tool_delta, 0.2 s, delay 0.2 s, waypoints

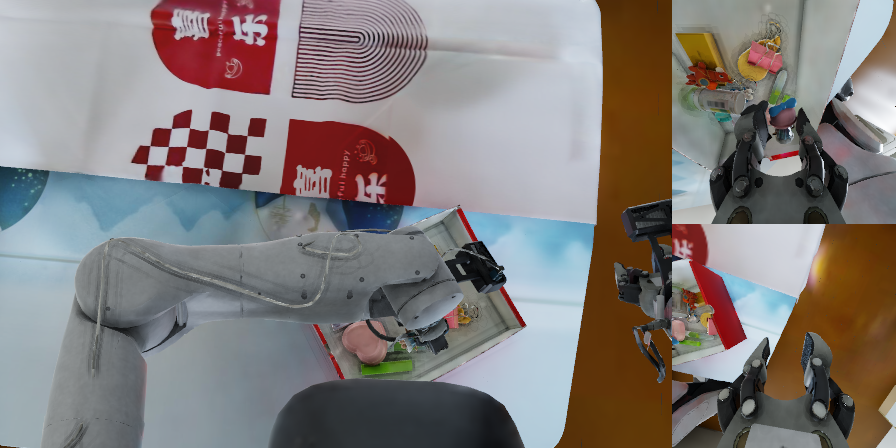R 401 1095 156, -11 87 49, 98 0 21, 46. L 127 1173 75, 16 97 -18, 47 -23 -85, 35. Camera 1287, 0 98 19, 100 0 0

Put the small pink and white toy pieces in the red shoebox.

R500500500500500500499 L500497553500499501465
